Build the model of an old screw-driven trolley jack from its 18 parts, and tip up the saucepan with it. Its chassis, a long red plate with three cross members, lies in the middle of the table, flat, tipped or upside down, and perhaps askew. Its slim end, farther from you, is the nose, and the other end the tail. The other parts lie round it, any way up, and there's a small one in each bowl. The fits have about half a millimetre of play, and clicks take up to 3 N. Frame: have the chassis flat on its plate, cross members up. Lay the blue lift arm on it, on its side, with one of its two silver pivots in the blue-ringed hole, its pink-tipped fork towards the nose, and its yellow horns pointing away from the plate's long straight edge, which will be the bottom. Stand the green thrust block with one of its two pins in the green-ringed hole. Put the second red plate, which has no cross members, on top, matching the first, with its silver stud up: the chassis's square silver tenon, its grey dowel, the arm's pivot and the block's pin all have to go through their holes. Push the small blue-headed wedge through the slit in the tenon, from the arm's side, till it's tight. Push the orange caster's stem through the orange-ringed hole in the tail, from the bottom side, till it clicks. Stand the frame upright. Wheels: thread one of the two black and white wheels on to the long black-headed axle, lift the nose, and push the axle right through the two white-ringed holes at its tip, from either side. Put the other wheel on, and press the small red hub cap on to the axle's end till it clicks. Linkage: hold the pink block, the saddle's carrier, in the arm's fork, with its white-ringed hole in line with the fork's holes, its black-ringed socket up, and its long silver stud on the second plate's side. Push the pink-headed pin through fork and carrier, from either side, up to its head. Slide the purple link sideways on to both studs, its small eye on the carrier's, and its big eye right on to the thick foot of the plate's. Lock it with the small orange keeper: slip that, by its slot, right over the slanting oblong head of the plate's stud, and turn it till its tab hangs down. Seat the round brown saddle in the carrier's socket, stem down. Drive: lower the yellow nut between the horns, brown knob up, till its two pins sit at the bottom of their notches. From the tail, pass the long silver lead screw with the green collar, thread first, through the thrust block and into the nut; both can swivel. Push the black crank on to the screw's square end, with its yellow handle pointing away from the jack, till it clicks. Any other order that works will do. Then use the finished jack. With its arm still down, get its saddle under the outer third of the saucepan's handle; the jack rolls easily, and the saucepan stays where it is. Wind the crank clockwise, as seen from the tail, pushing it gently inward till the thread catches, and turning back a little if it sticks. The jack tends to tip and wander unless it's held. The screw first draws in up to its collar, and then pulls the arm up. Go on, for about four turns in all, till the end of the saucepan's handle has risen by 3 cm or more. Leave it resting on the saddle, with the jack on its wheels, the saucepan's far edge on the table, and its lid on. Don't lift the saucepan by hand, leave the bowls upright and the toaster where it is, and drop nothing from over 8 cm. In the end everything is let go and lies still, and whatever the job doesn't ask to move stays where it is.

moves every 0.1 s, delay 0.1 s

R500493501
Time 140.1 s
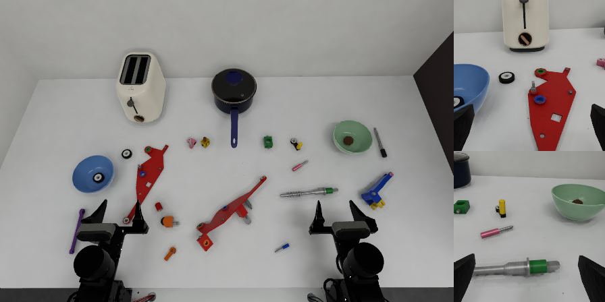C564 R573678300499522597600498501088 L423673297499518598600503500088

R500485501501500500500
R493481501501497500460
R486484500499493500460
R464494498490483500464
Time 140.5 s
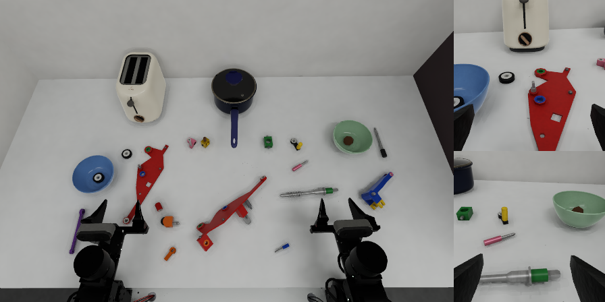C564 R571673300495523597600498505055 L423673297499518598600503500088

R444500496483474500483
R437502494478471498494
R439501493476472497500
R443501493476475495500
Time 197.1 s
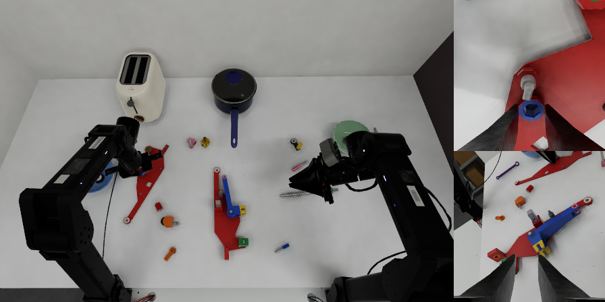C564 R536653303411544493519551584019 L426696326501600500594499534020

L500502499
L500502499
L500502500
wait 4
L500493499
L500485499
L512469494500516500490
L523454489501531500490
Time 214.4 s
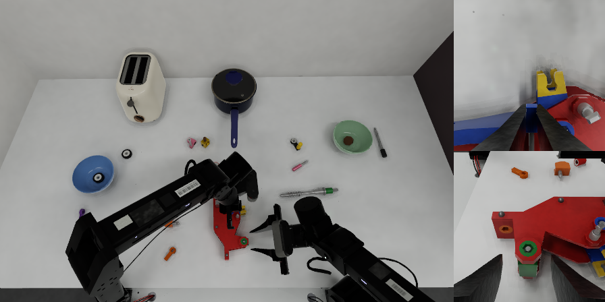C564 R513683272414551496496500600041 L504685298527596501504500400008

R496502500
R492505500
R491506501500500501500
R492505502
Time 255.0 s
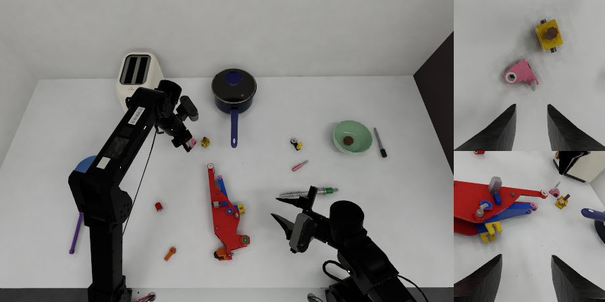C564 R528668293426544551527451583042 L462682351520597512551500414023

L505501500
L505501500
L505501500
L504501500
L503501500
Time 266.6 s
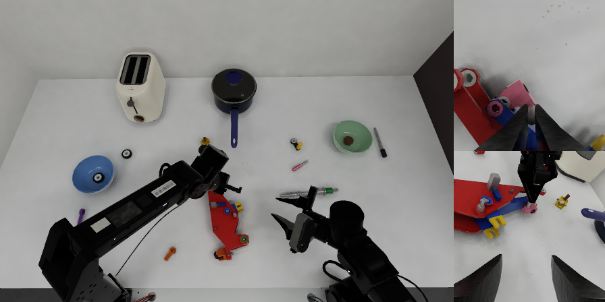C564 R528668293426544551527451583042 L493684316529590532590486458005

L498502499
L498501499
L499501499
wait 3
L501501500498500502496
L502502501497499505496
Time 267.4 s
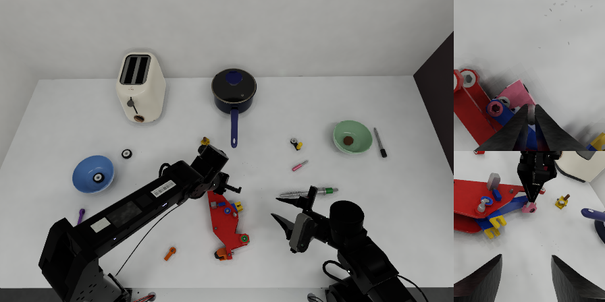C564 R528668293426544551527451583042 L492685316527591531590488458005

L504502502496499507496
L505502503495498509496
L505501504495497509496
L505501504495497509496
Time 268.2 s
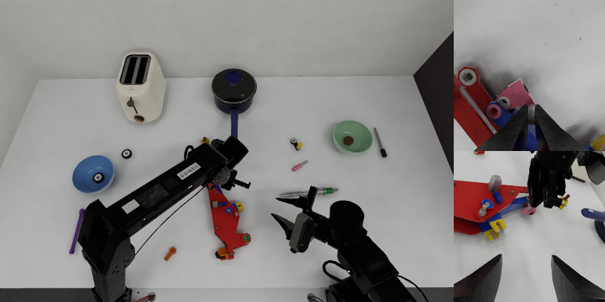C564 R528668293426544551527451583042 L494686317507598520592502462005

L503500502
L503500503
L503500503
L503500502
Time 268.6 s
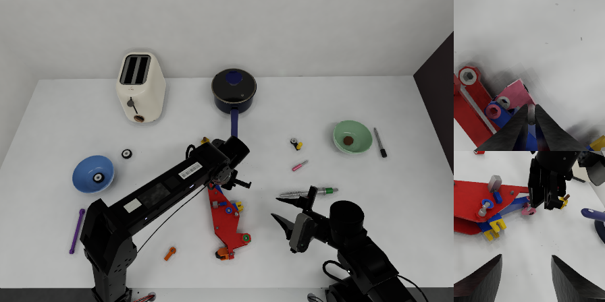C564 R528668293426544551527451583042 L494686317506598520593502462005

L503500502
L503500502
L502500502
L502500502
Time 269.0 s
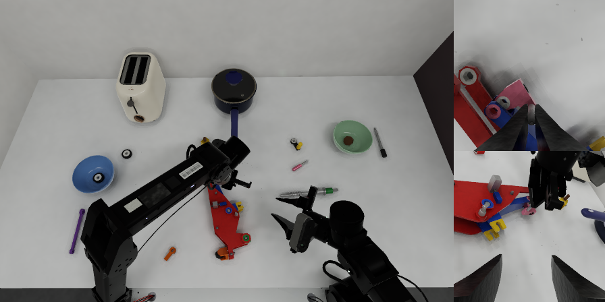C564 R528668293426544551527451583042 L494686317506598521593502463005

L502500502
L502500502
L502499501
L502500501
L501500501
L502499501
L502500501
L501500501
hold
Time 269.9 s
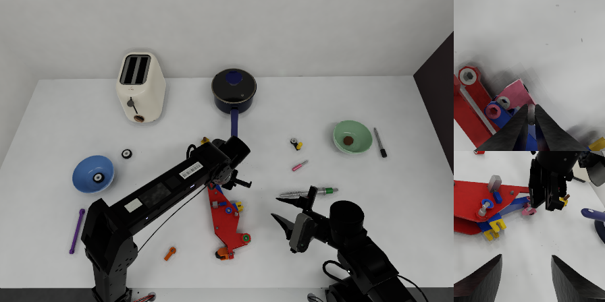C564 R528668293426544551527451583042 L494686318506598521593502463005

hold
hold
hold
L500500500501500498496
L499500500502500496496
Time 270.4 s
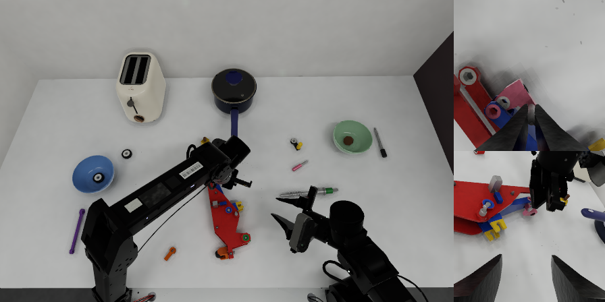C564 R528668293426544551527451583042 L494686318507597522593501464005

L498499500504499493496
L497499498504499492496
L497500498503499493496
L497500498502499494496
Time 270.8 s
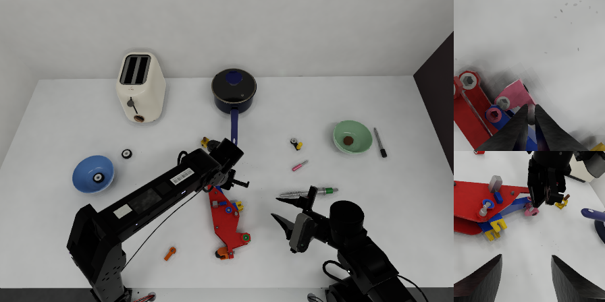C564 R528668293426544551527451583042 L494685318516594529593495464005

L495500497501499497496
L494501495
L493501495
L491501494
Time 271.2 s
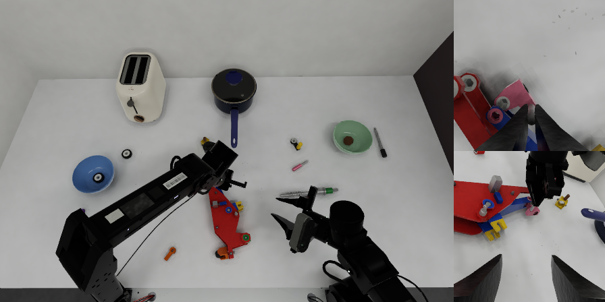C564 R528668293426544551527451583042 L494685318520593531593491465005

L491501494497500502496
L492501494497500502496
L492501494498500503496
L493502494498499503496
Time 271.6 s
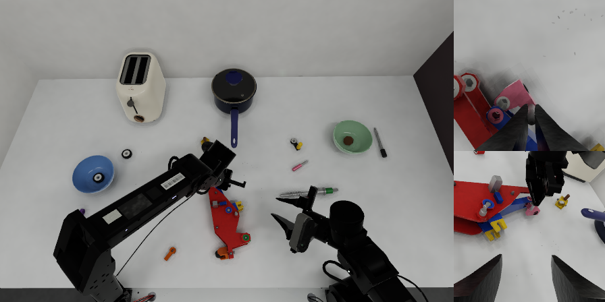C564 R528668293426544551527451583042 L493685318522593531593490465005

L492502494498499503496
L492502494498499504496
L493502495498500503496
L495501495498500502496
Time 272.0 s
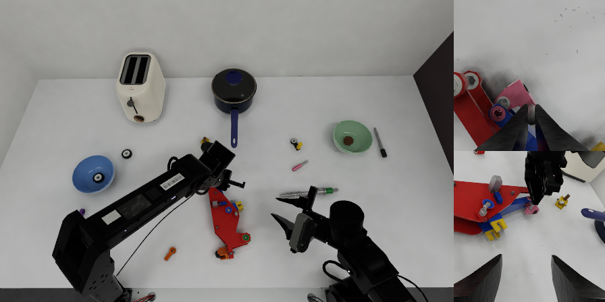C564 R528668293426544551527451583042 L493685318521593531593491465005

L497501496
L499501497
L500501498
L500501498
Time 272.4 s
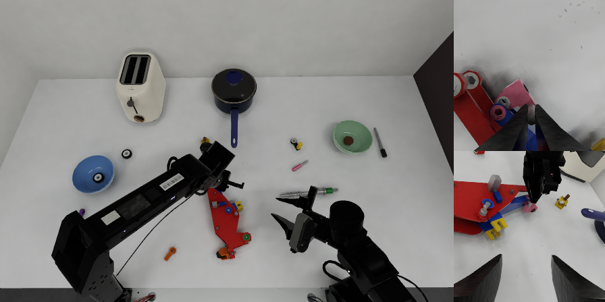C564 R528668293426544551527451583042 L492685317519593530593492465005

hold
L501501499499500503496
L502502500498499505496
L504503501498499507496
L505503502498499509496
L506503503497499509496
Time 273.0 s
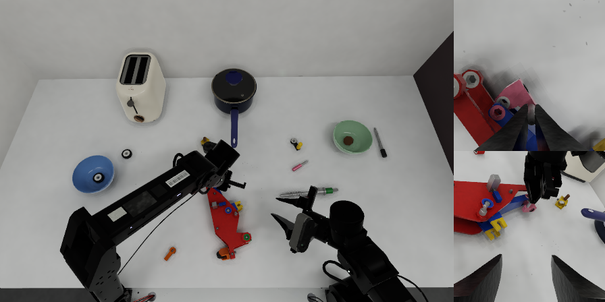C564 R528668293426544551527451583042 L492686317512595527594498466005

L506504503497499509496
L507503503498499506496
L506503503499499505496
L506502503
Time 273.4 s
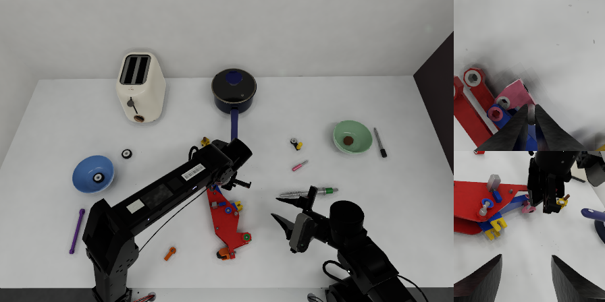C564 R528668293426544551527451583042 L493686318499597523594509467005

L505502502
L504502502
L504502503
L504502503
L504502502
L504502502
L504502502
L503502502
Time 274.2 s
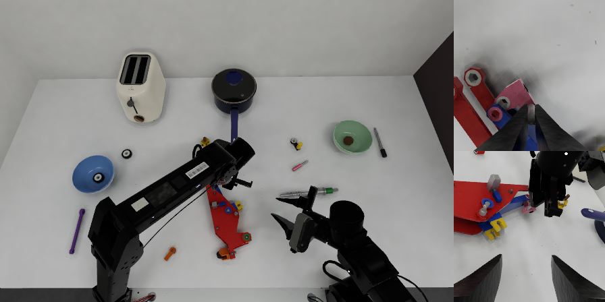C564 R528668293426544551527451583042 L493686318498597523594510467005

L503501502
L503501502
L503501502
L503502502
L503502502
L503501502
L503501502
L503501501501500497496
L502501501502500496496
L502501500503500493496
L502500500504500491496
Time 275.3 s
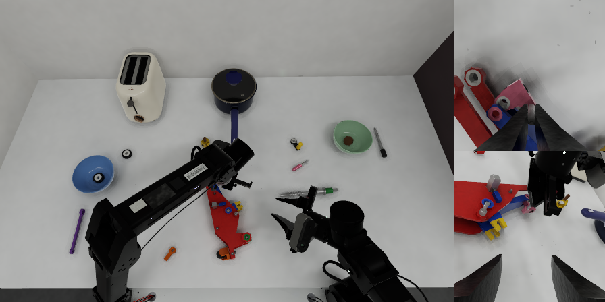C564 R528668293426544551527451583042 L493686318500597526594508468005

L501500500504500491496
L501500499504500491496
L500500499503500491496
L500500499503500490496
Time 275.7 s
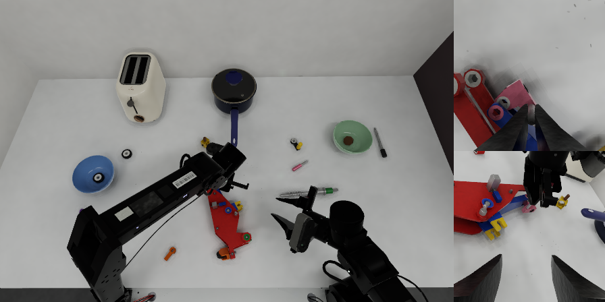C564 R528668293426544551527451583042 L492686317508595531595502468005

L500500499503500491496
L500500499503501492496
L499500499501501494496
L498500498500501496496
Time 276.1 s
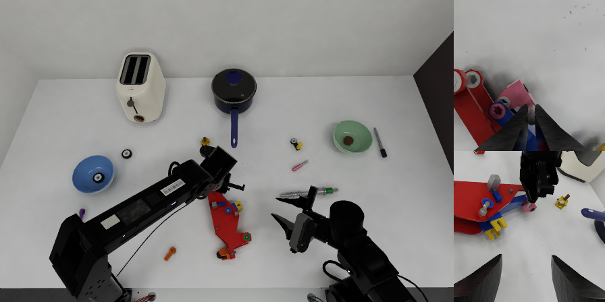C564 R528668293426544551527451583042 L491685317518592536595494468005

L497501497
L495501496
L496501496
L496501497
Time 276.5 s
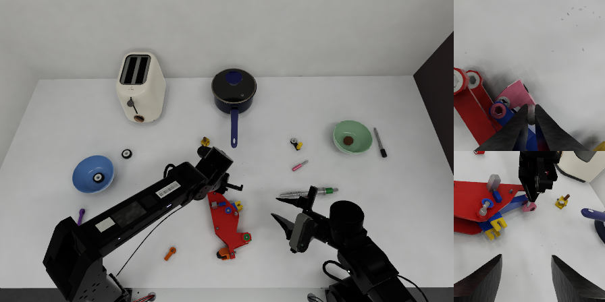C564 R528668293426544551527451583042 L491685317520591536594492468005

L496501497
L496502497
L496502497
L496501497
L496501497
L497502497
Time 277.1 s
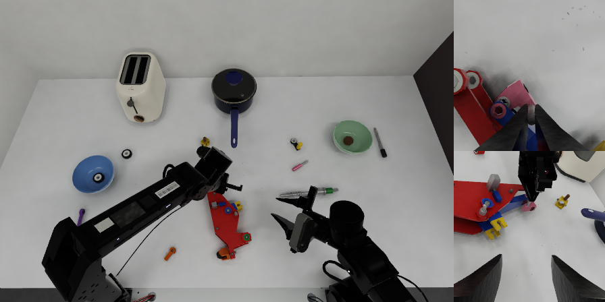C564 R528668293426544551527451583042 L491685317521591536594491468005

L498502498
L499501498
L499501498
L499501498
L499501498
L499501498
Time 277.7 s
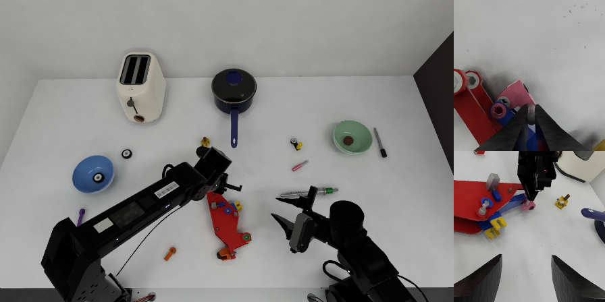C564 R528668293426544551527451583042 L490685316520591536594492468005

hold
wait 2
L501501500499499502496
L502502501498499504496
L503503502497499507496
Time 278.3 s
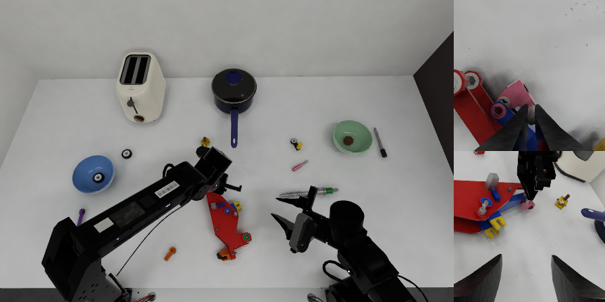C564 R528668293426544551527451583042 L490685316519592535594493468005

L505503502496499508496
L505503503496498508496
L506503503496498507496
L506503503497499505496
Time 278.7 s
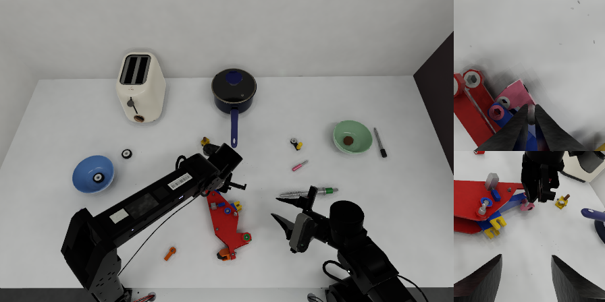C564 R528668293426544551527451583042 L491686317506596529595503469005

L506503503498499504496
L505502502
L505502502
L505502502
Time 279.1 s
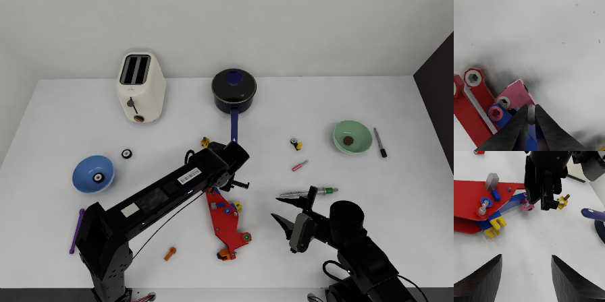C564 R528668293426544551527451583042 L491686317501596527595507470005

L505502502
L504502502
L504502502
L505502502
L505502502
L504502503
L504502503
L505502502
L505502502
L504502502
L504501502502500497496
L504501502502500496496
L503501501503500495496
L502501501503500493496
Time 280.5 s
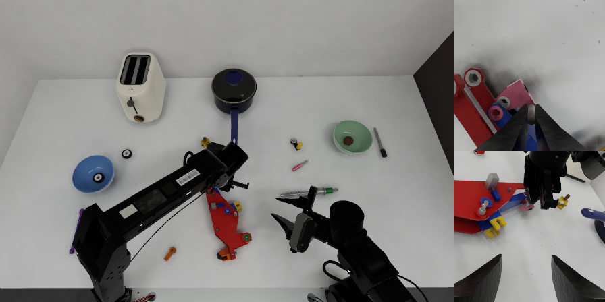C564 R528668293426544551527451583042 L491686317504596529595505471005

L502501500503500492496
L502501500503500492496
L501501500503500492496
L501501500503500492496
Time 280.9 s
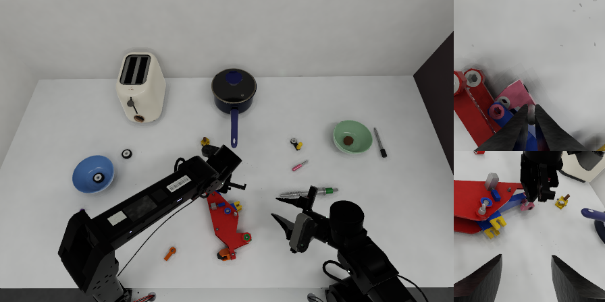C564 R528668293426544551527451583042 L490686316511593534596499472005

L501501500503500493496
L501501499502500494496
L500501499501500496496
L498501498
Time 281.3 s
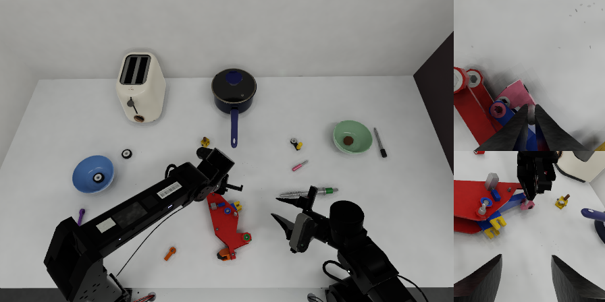C564 R528668293426544551527451583042 L490685316517591537596493471005

L497502498
L497502497
L498502498
L499502499
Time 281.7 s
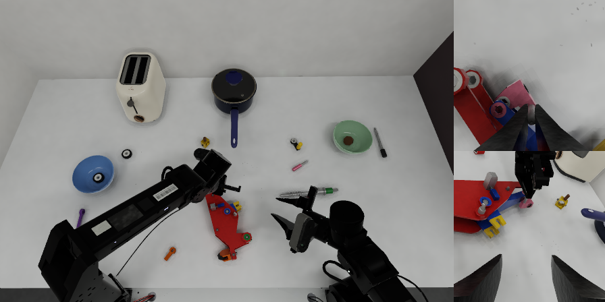C564 R528668293426544551527451583042 L489685316518591537596492472005

hold
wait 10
L501501500499500501496
L501501501498499503496
L502500501497499506496
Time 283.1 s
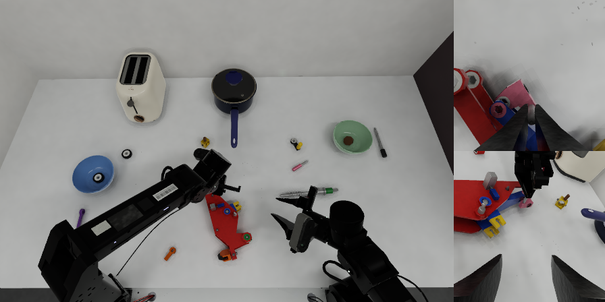C564 R528668293426544551527451583042 L489685315517592536596493472005

L502499501498499507496
L501499501499499504496
L501498501500499502496
L502498501501499499496
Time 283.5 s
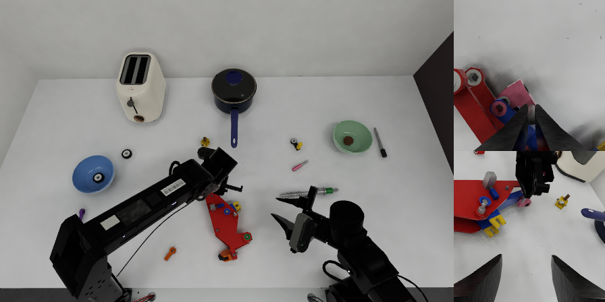C564 R528668293426544551527451583042 L488686315510594533596500472005

L502498501502499497496
L502498502502500496496
L503498503502500497496
L503498503
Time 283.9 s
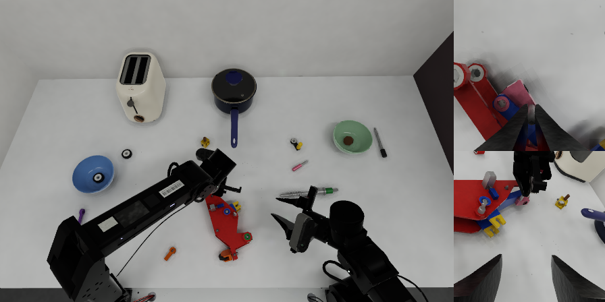C564 R528668293426544551527451583042 L487686314510594533596499473005

L503498503501500499496
L503498503
L503498503
L503498503
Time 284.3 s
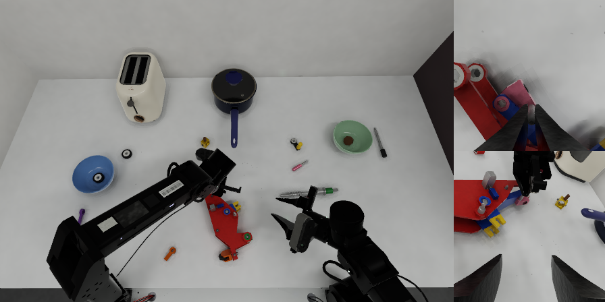C564 R528668293426544551527451583042 L487686314510594533596500473005

L503498503
L503498503
L503498503
L503498503
L502498502
L502499502
L502499502
L502499502
L502499502
L502499502
L502499502
L502499502
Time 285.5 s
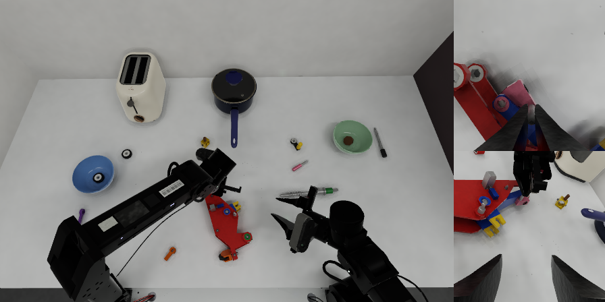C564 R528668293426544551527451583042 L487686314510594533596499473005

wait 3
L500499500
L500500500500499499496
L500500500500498499496
L499500499500497499496
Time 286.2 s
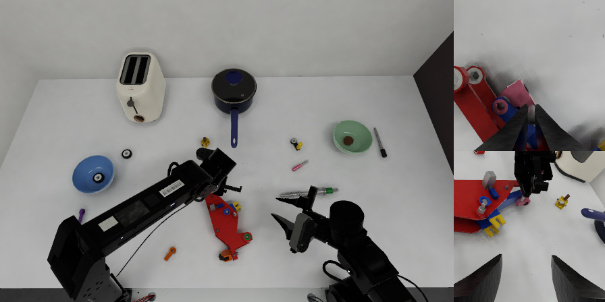C564 R528668293426544551527451583042 L488686315510594533596499474005

hold
L499500499499498501496
L498500498
L498500498
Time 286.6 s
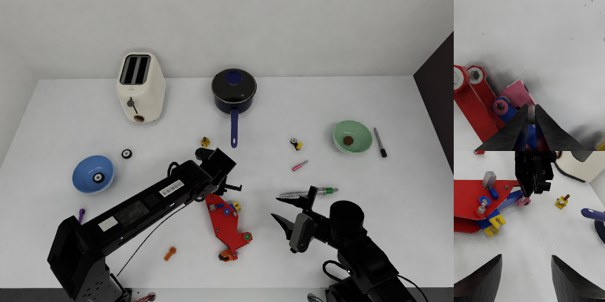C564 R528668293426544551527451583042 L488686315510594533597498476005

L497500498
L497500497
L497500498
L497500498
L497500498
L498500498
L498500499
hold
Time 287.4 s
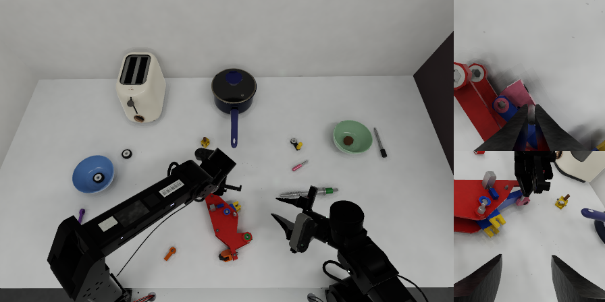C564 R528668293426544551527451583042 L487686314510594533597498477005

hold
hold
hold
L500500500500500500514
L500500500500500500514
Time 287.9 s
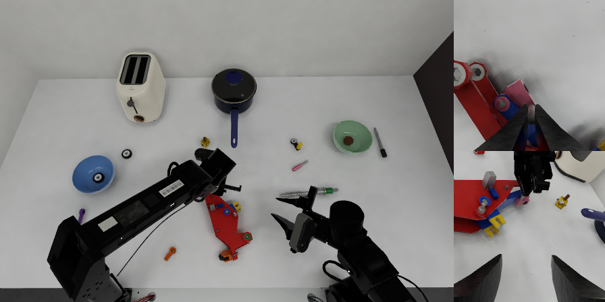C564 R528668293426544551527451583042 L487686314509594532597499477007

L500500501501500500510
L503497505
L503497505
L502497504
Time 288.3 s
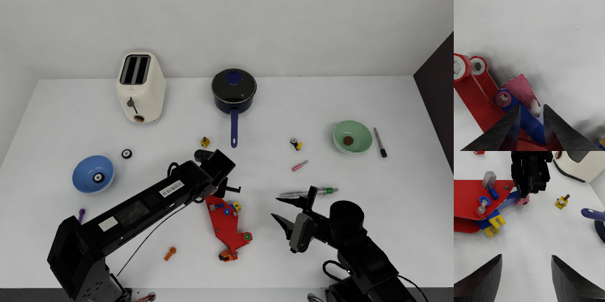C564 R528668293426544551527451583042 L487686313509594532597499477017

L501498502
L501498502
L500498501
hold
